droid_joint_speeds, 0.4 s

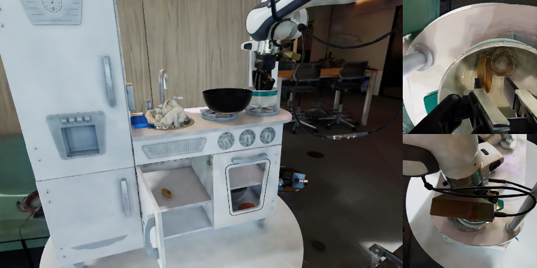R joints 7 17 -16 -91 4 119 -85, 695 -93 501, 18 -5 -98, -95 26 -19, 34. Camera 1 543 669, 83 -45 -32, -48 -87 -3

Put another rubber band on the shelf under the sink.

[0.00, 0.02, 0.00, 0.04, 0.00, -0.04, -0.01, 1.00]
